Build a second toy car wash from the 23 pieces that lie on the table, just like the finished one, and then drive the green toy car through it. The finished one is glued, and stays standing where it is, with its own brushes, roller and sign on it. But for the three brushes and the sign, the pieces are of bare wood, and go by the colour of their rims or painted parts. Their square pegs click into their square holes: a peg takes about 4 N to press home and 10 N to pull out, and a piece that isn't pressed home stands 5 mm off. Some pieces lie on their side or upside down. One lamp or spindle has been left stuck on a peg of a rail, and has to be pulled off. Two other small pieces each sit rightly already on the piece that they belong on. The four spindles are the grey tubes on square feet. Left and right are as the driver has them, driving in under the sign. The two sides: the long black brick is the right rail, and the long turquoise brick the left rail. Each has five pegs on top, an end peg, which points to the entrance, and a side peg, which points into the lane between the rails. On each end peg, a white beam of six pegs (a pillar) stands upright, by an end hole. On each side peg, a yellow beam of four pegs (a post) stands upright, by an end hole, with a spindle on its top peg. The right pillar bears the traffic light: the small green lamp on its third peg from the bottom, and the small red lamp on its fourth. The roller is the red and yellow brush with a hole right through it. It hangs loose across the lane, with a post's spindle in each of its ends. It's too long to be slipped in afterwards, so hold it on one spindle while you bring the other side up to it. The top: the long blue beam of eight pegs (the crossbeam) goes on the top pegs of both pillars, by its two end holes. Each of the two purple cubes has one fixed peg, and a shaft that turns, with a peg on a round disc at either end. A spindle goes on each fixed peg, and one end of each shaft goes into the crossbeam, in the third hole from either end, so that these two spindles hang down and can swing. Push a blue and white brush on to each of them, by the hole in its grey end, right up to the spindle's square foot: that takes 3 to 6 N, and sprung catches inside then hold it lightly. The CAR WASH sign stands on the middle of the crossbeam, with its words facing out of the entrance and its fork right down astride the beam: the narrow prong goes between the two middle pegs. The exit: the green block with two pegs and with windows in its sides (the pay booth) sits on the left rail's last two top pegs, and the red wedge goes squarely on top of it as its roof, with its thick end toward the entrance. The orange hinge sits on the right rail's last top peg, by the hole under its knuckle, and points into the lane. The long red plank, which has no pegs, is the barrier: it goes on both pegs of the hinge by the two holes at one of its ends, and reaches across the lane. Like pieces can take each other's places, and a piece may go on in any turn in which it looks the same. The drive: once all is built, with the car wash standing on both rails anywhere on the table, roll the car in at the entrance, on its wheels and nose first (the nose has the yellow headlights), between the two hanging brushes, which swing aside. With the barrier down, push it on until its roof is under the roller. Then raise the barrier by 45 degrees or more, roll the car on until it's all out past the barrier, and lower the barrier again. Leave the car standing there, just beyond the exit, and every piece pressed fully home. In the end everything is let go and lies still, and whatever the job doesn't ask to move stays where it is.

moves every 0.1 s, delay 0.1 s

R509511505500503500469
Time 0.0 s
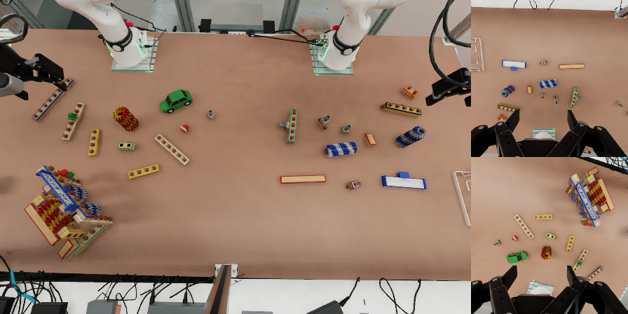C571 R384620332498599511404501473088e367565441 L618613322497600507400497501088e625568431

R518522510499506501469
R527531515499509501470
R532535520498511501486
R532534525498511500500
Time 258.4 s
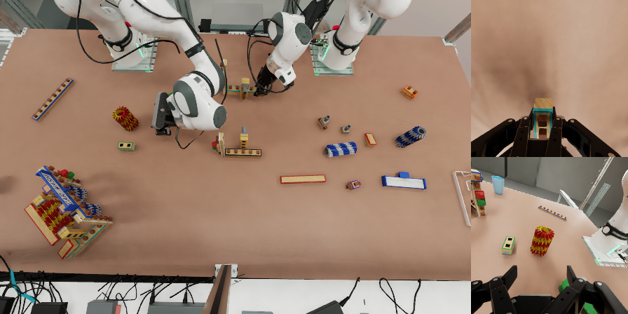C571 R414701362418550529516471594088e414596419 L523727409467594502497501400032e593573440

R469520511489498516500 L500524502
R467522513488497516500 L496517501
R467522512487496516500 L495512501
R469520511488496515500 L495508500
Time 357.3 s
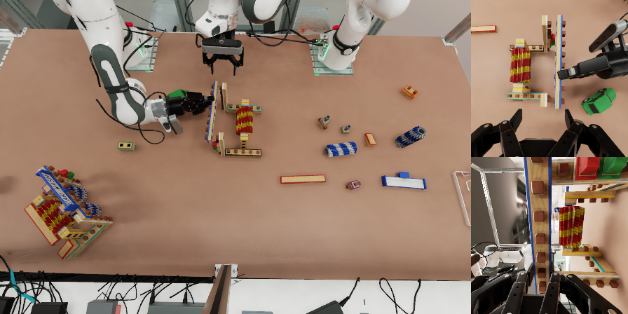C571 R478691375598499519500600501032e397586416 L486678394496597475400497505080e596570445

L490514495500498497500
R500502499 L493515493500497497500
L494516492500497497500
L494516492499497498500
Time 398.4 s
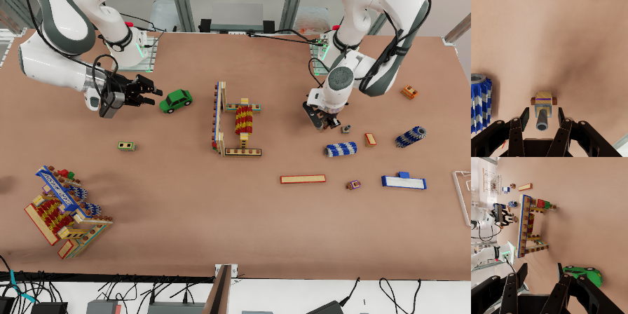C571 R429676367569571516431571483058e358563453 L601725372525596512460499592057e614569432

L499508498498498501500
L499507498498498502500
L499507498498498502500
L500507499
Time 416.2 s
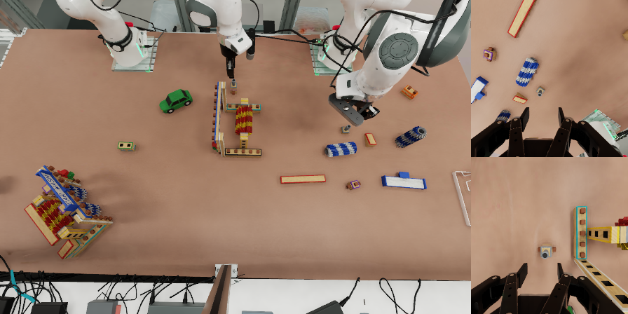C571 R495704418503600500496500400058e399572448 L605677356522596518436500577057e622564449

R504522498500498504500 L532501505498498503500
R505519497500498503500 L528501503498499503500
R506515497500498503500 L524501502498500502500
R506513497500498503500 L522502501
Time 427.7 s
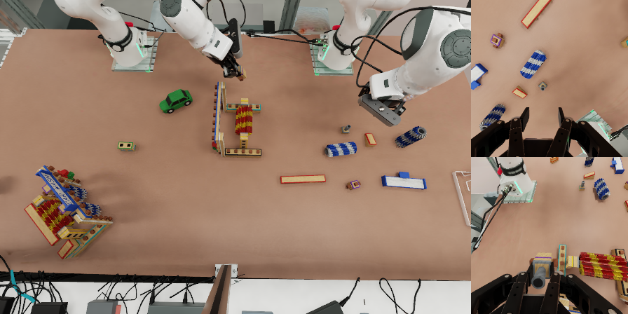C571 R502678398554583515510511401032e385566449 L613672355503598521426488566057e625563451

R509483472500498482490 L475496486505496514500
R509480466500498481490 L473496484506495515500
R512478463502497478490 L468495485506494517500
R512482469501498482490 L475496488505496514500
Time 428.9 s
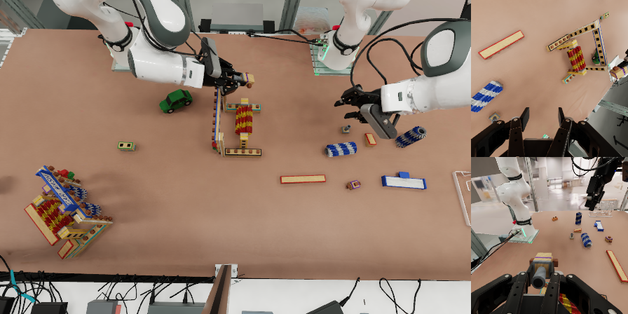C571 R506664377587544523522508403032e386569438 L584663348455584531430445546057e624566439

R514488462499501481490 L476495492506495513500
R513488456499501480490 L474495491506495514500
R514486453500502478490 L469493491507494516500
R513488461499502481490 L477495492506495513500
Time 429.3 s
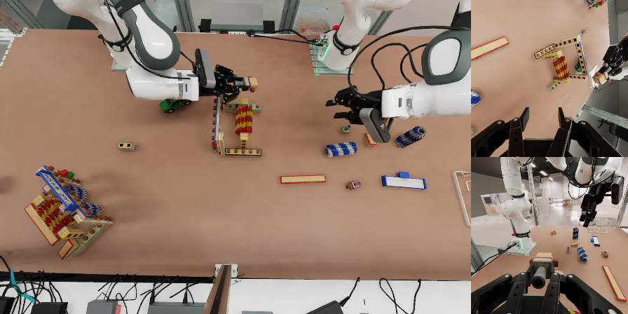C571 R509658369593527525525505403032e388573432 L574660347440572533437431537057e623567435

R512488456499502479490e508525459 L474496493506495514500
R512487452500502477490e508529455 L469494493507494516500
R511488459500502481490 L476497494506495513500
R513488455500503479490 L473497495507495514500
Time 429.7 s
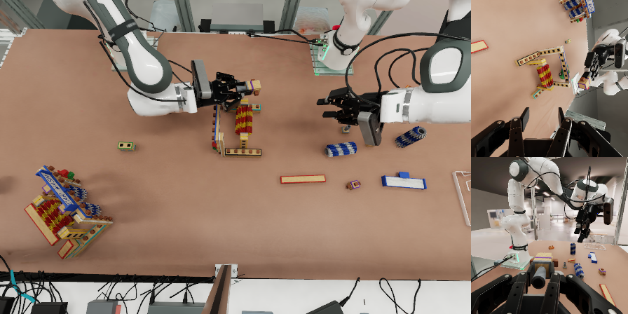C571 R511654361596509526526502404032e390578424 L564656346427560534447420528057e623568432

R516487455500503477490 L468495495508494516500
R516489463499503481490 L475497496506495513500
R519495468499503486490 L472498498507495514500
R522498472499504491490 L468496500508494516500
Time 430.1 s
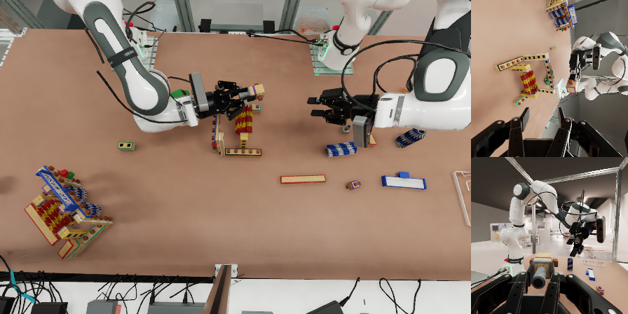C571 R514651354596494527527499404032e393583416 L555652345417546533458411519057e622569429

R519497477499504494490 L476499501506495513500
R514497481499504495490 L473500503507495514500
R509498482499504496490 L473499504508495514500
R506500482499505497490 L476500505507495513500
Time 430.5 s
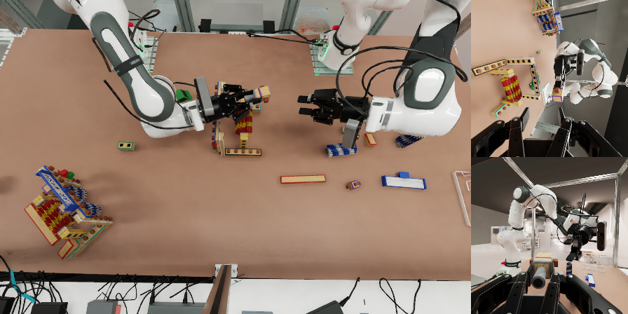C571 R517650353596491527527498404032e394586414 L545648345410529532473404510057e621571426

R505501482499505497490 L478504505506496511500
R504502483500505497490 L481506504505496510500
R504504485499504498490 L484507504505496508500
R502504489499503498490 L486508504505496507500
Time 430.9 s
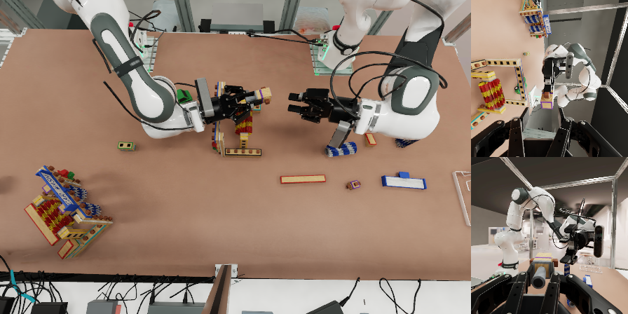C571 R518650350596490524524497403032e394587413 L537646345406516530484401504057e620572424

R501502493 L491509504503497505500
R500500497 L493510504502498503500
L494511505
R500498502 L493511505
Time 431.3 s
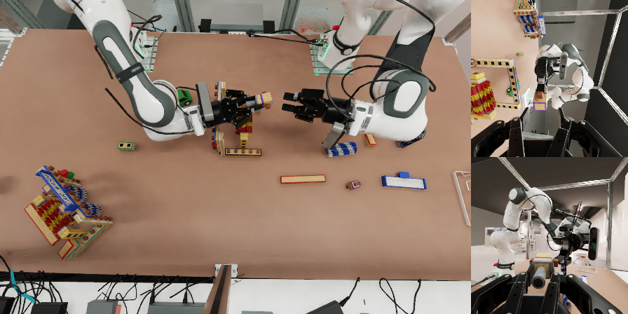C571 R519651348597489523523496403032e395589411 L534645345405511530488401501057e620572423

R500498502 L492512506
R499499502 L491513506
R499499502 L494514505
R499499502 L496515503
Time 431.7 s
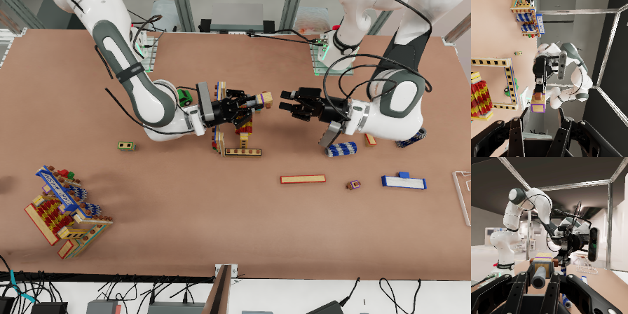C571 R519650348597488523523496403032e395589411 L532645347405510530490401500057e619572423

R499499502 L498515502500498498500
R499499502 L499515501500497498500
R499499502 L499515501500497498500
R499499502 L500515501500497498500
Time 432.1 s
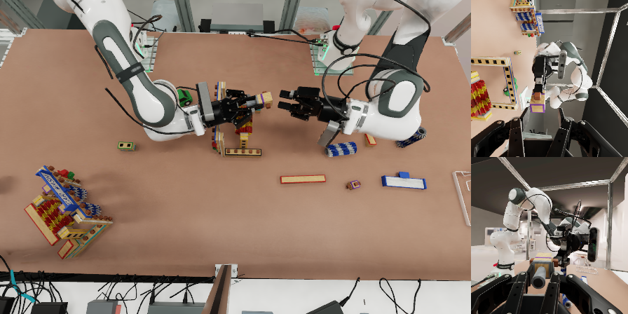C571 R519650348597488523523496403032e395589411 L531645347405510530490401500057e619573423

R499499502 L500514501
R499500502 L500509501
R499500502 L500504500
R499501502
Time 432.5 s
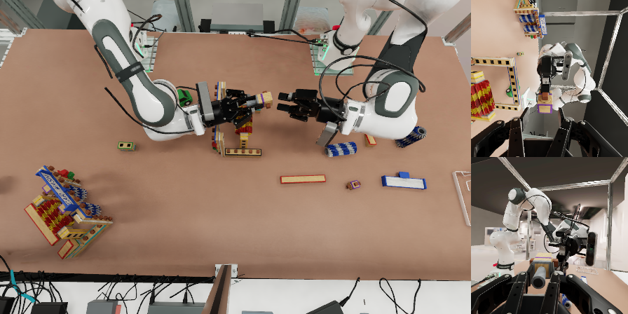C571 R519650348597489523523496403032e395589411 L531649347405511528488401500057e619573423

R499501502
R499501502 L501498499
R499501502
hold
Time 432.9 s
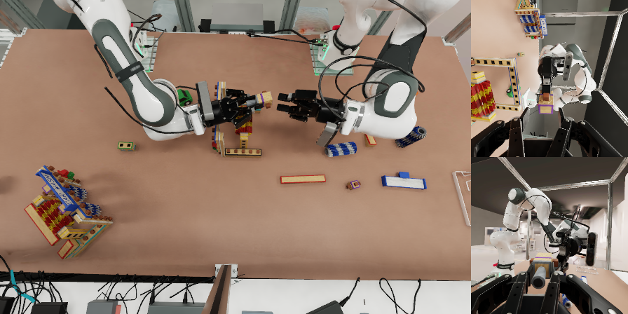C571 R519650348597489523523496403032e395588411 L531649347405511528488401500057e619572423

hold
L500498500
L500498500
L500498500
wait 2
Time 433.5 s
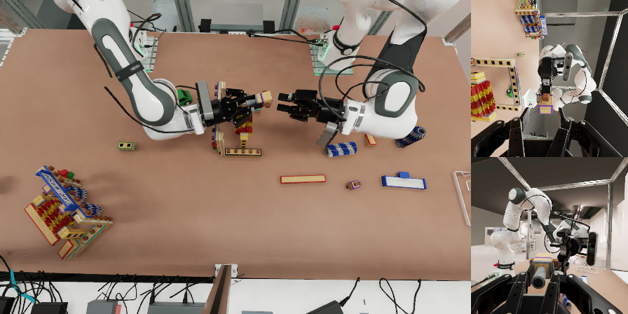C571 R519650348597489523523496403032e394588412 L531649347405511528488401500057e619572423

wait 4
L492501502500503500500
L486501504500506500500
L485501504500506500500
L484503504501505500500
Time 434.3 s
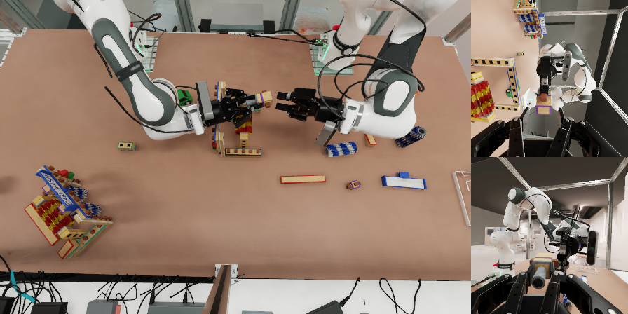C571 R519650349597489523523496403032e394588412 L529647348405511530488401502057e618572423

L486506503501504499500
L487507502502504499500
L489507500502503499500
L489508499
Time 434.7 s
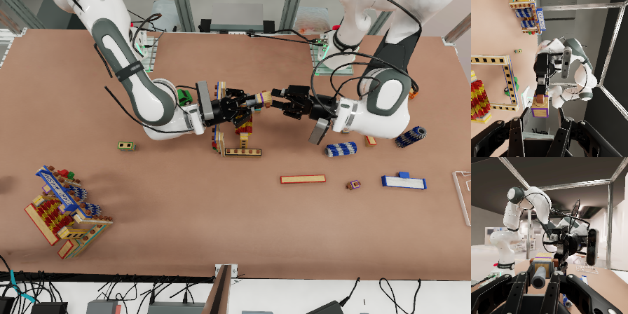C571 R519650348597489523523496403032e395588412 L525647350406511532489401502057e617573423

L489508498
L490508498
L490507498
L490506497
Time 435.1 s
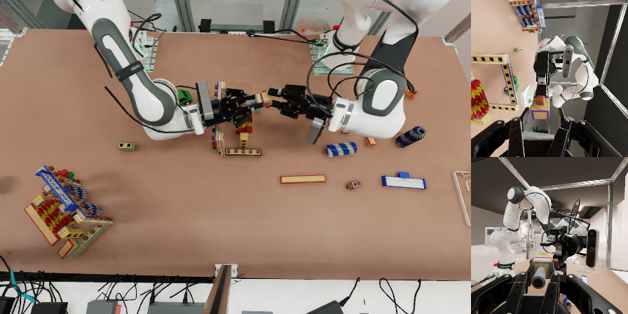C571 R519650348597489523523496403032e395588412 L523648351406512533488401502057e616573423

L491505497
L493505496
L494505495
L495504494
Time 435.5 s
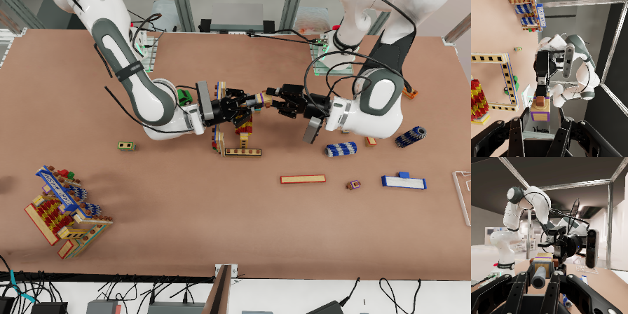C571 R519650348597489523523496403032e395588412 L522648352407512534488401503057e616573422

L495504494
L496504495
L497503496
L499501497
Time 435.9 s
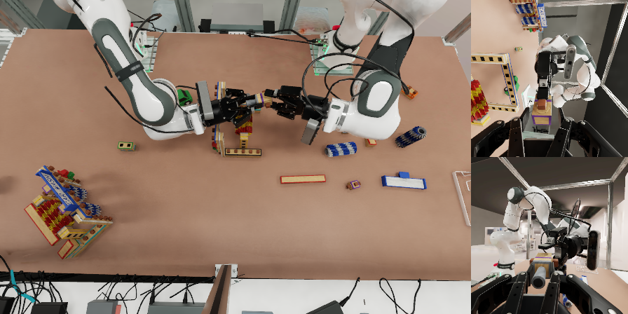C571 R519650348597489523523496403032e395588412 L521650350407512534488401501057e616574421

L501499498
L502498499
L502498501
L502498502
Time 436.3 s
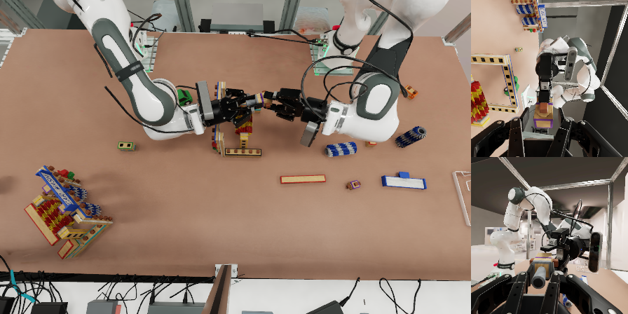C571 R519650348597489523523496403032e395588412 L521650349407512534488401501057e616574420

L501499503
L501499503
L501499503
L501499503
L501499503
L501499503
L501499503
L501499503
L501499503
L501499503
L501499503
L501499503
L501500502
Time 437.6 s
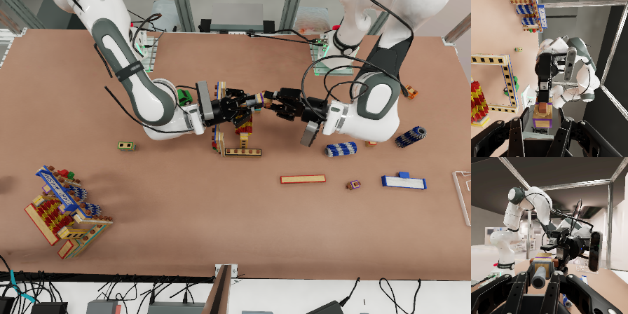C571 R519650348597489523523496403032e395588412 L521649350407512534488401501057e616574420

L501500502
hold
hold
hold
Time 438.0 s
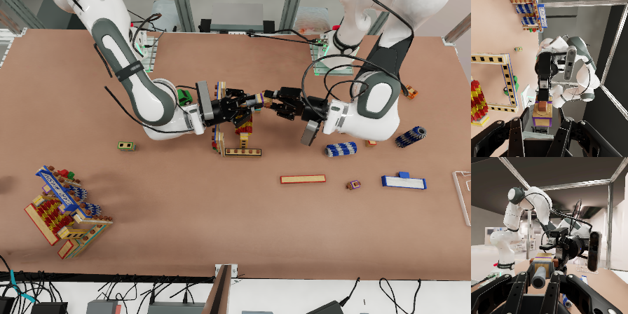C571 R519650348597489523523496403032e395588412 L521649350407512534488401500057e616574421

hold
hold
L500501499500500500460
L500501499500500500460
L500501499500500500460
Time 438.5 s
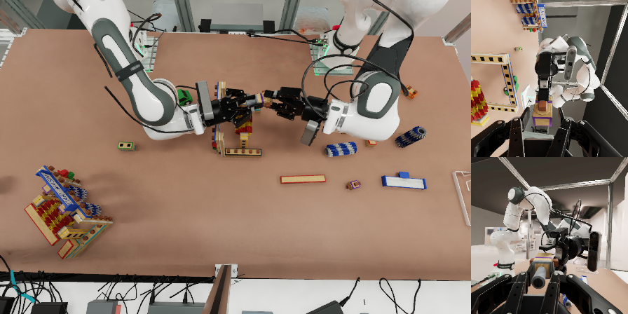C571 R519650348597489523523496403032e395588412 L521649350407512534488401500040e616574421

L500501499500500500460
L500500499500500500468
L500500499500500500468
L500500499500500500468
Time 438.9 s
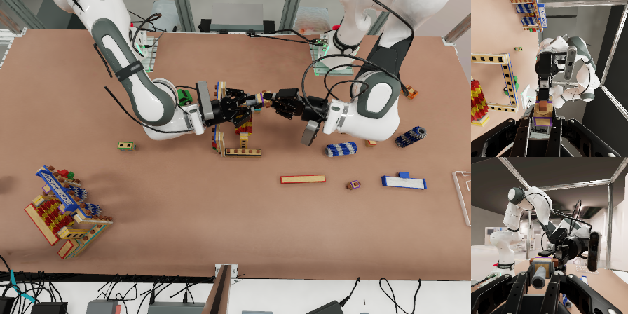C571 R519650348597489523523496403032e395588412 L521649350407512534488401500032e616574421

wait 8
R500500500501499500518
R500500500501499500518
R500500500501499500518
R500500500500500500513
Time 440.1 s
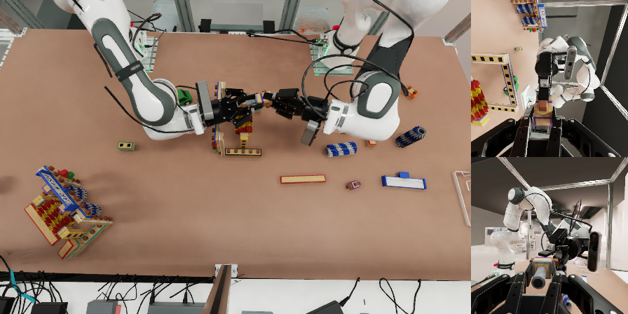C571 R519650348597489523523497403049e394588412 L521649350407512534488401500032e616574421

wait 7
R487502497
R474504494
R462505492
R453506492
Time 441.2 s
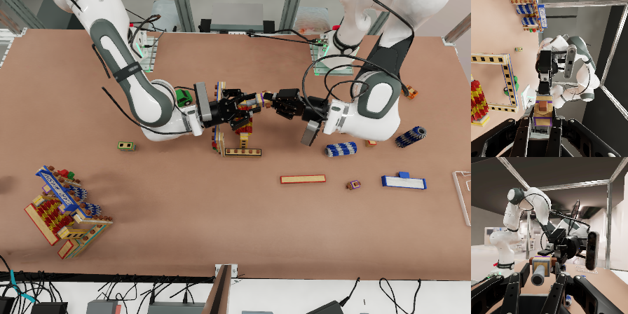C571 R515651346597489523522496403050e393588411 L521649350407512534488401501032e616574421

R456505495
R462503499
R474500505
R484499509
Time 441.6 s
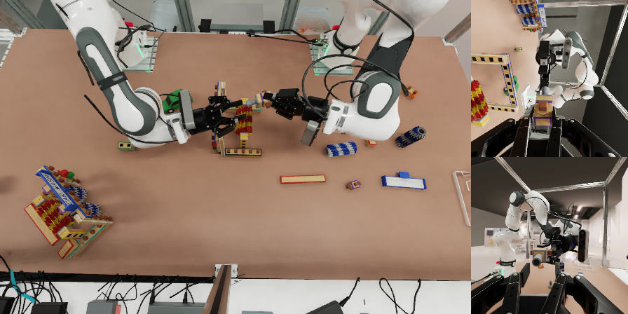C571 R505653342597488522522497403050e391588410 L521649350407512534488401501032e616574421

R490498511
R491497511
R484500511505499503500 L515503499502500497490
R476504511511500504500 L530506499504501494490
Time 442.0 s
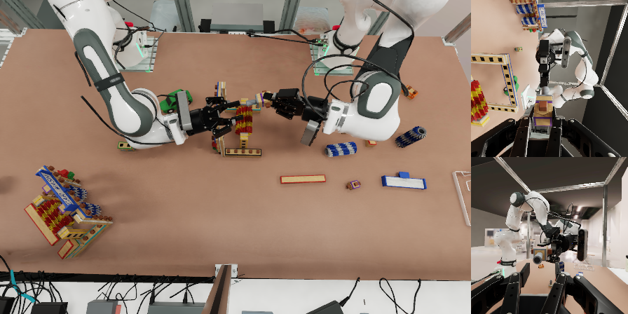C571 R504653342597488523522498403050e390588409 L521649350407512534488401500032e616574421

R474504511511500504500 L532506499504501493490
R472504511513500504508 L542508500505501491490
R473504512514500505508 L546508502505501489490
R474504513516500505508 L550508504506501488490
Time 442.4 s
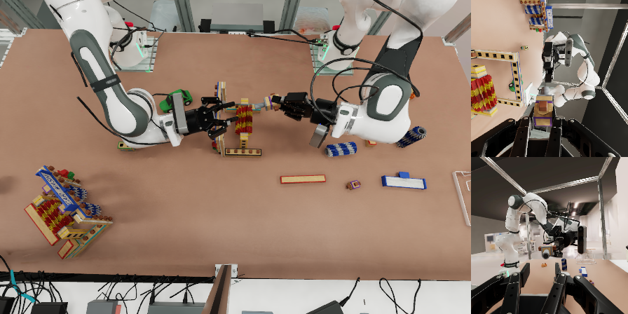C571 R498656342597489520522513403057e388587410 L533652349408517535480402494032e618574421

R479502513512500504500 L539504505504501490490
R478502513512500504500 L540504506504501490490
R477502513513500504500 L542506508505501489490
R475503513515501505500 L548508508506501487490
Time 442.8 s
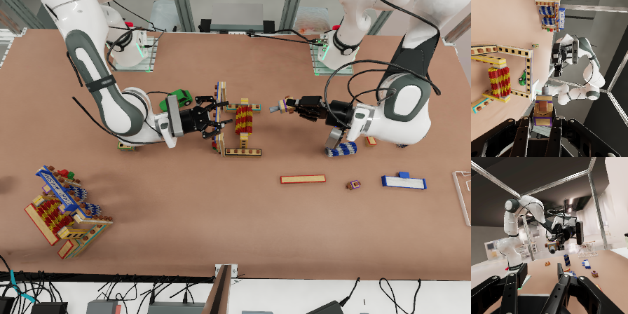C571 R495658343598490519521525405058e387586411 L542654348410523536472405489032e621573421

R478501513512501504500 L539505507504500490490
R478502513512501504500 L541504507504500490490
R477503513514501504500 L543505508505500489490
R476505513516501504500 L549507509506500487490
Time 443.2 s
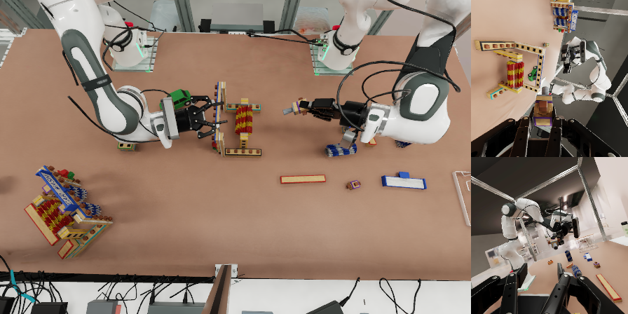C571 R491660344598491517519538409058e385584411 L554657348412529537463409484032e623572422

R479503512512501503500 L539504507504500490490
R479504512512501503500 L540504506504499490490
R479504512513501503500 L542505506504499489490
R478506513516501504500 L548507507505500487490
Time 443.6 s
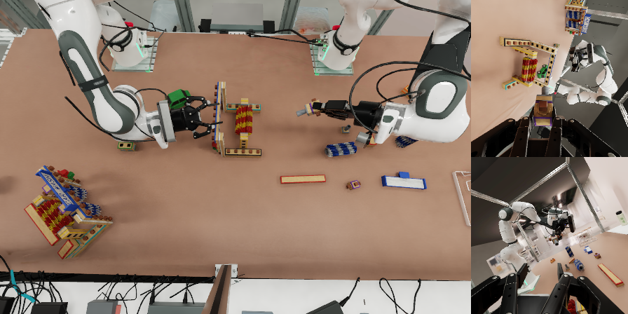C571 R487663345599492514516550415058e384584412 L565659349414535538455414478032e625572423

R480503512512501503500 L539504507504500490490
R480504512512501503500 L540503506504499490490
R480505512513501503500 L542504506505499489490
R479506512516501503500 L548506507505499487490
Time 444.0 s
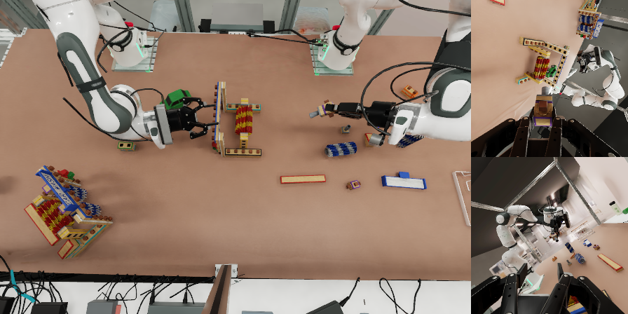C571 R484667345599494512514561422058e383583412 L577662349418542538447420473032e627572424

R482504512512501502500 L539503506504499490490
R482505512512501502500 L540503505504499490490
R482506512514501502500 L542504506504499489490
R482508511516501503500 L548506506505499487490
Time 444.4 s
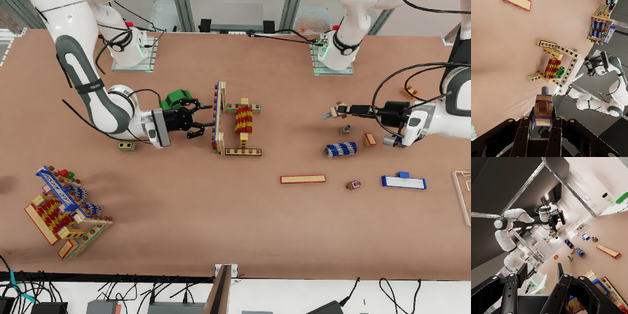C571 R480670346599495511511571431058e382583412 L588664349421548539440427468032e629572424

R484506510512501502500 L538504506504499490490
R484507510512501502500 L540504505504499490490
R485509510514502502500 L542506505504499490490
R484512509516502502500 L548508505505498488490
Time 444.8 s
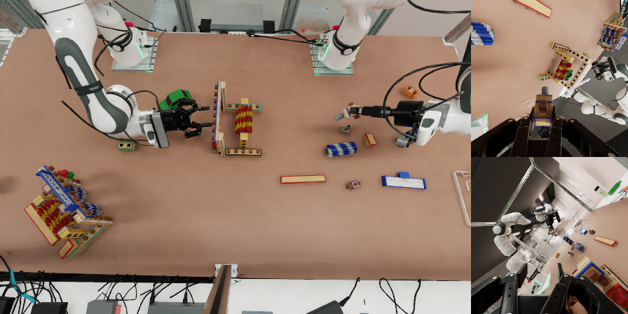C571 R478673347600496509509580441058e382583411 L600666350425554539434434464032e631572424

R486510508512502502500 L538505504504499491490
R487512507513502502500 L540506504504498490490
R488514506514502502500 L543508504505498489490
R488517506516503502500 L549510504506498488490
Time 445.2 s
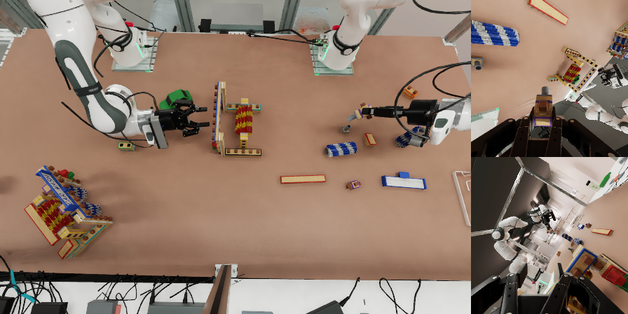C571 R475676348600497508507587452058e381583411 L611668351429559539429443459032e632572424

R489514505512503501500 L539508502504499491490
R489516504513503501500 L540509502504498490490
R488516503515504501500 L543510502505498489490
R488517503517504502500 L549511502505497488490
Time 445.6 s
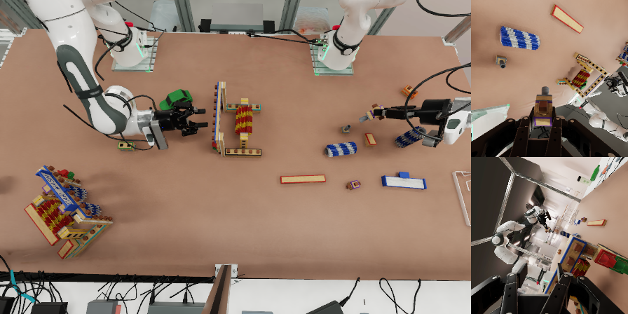C571 R473681349600498506504593464058e381584410 L622670351434564539426451454032e634572423

R490513503513504501500 L539509501504498490490
R490514502513504501500 L541509501503498490490
R489515502514505501500 L544510501504498489490
R488518502516505501500 L550512501504497487490
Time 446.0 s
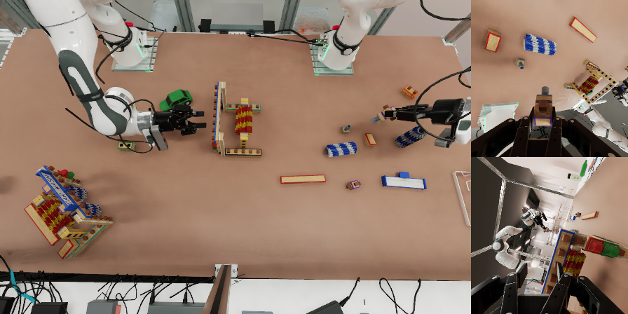C571 R471685350600499505503597477058e381586408 L634672351439569539423460449032e635573422

R490514501513505501500 L540510500503498490490
R493514501513505501500 L542511500503497490490
R497513501514505501500 L544512500503497489490
R500514501515505501500 L551514500503496487490
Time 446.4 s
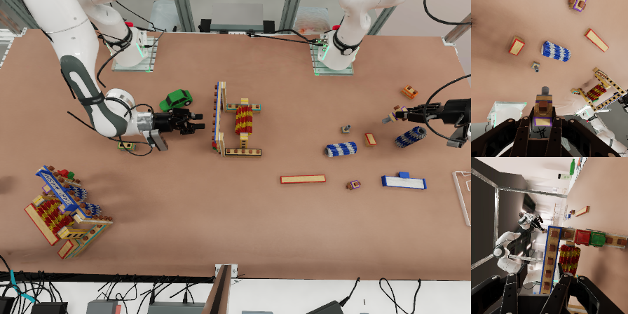C571 R470689350600499503501599490058e381587407 L645674352444573539422469445032e637574421

R500511502512505501500 L541511499502497489490
R505507503507504501500 L543511499502497489490
R510504503504503501500 L545512499502496488490
R514502502503503501500 L551514499502496486490
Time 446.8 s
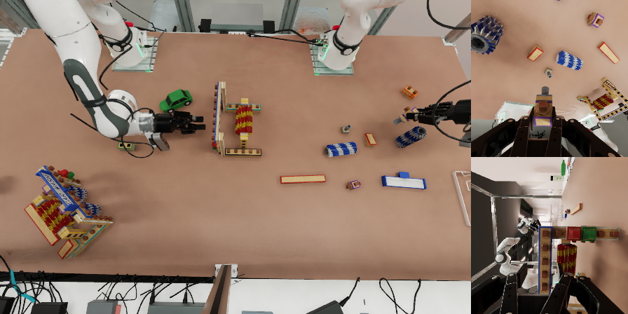C571 R471692350600500501500600498058e381588406 L656676352449577539423479440032e639575419

R512501502502503501500 L542511499501497489490
R508502501 L543511499501497489490
R504502501 L545511499501496489490
R502502500 L548512500502496488490
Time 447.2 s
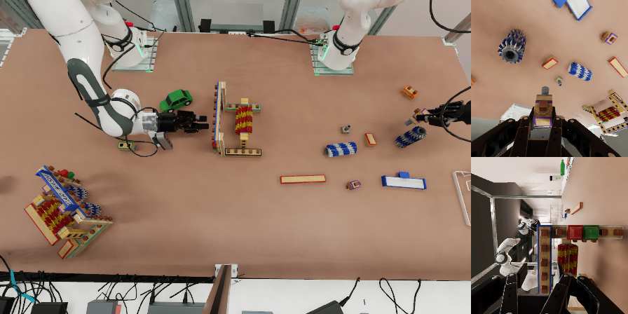C571 R473692351600500500500600499058e382588406 L668679352455581537424487436032e640576418

R501502499 L541510500502497490490
L537510500501497491490
L533509499501498491490
R500500502 L530509500501499492490
